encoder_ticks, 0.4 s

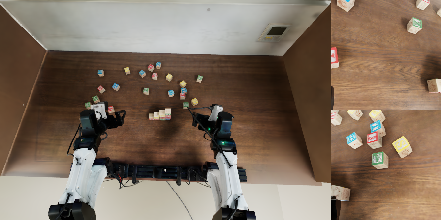R joints -5 48 26 -20 -19 14, 273 -216 136, 72 28 -63, 2 -93 -38, 100. L joints 8 46 24 -20 19 -10, 266 227 134, 74 -23 -64, 3 -93 37, 101. Camera -9 -43 933, 36 2 -93, 4 -100 0
1996,2598,2339,1824,1834,2202,100,2137,2568,2321,1822,2270,1934,101

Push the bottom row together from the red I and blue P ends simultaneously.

1988,2586,2344,1824,1806,2179,102,2145,2556,2326,1819,2303,1960,102
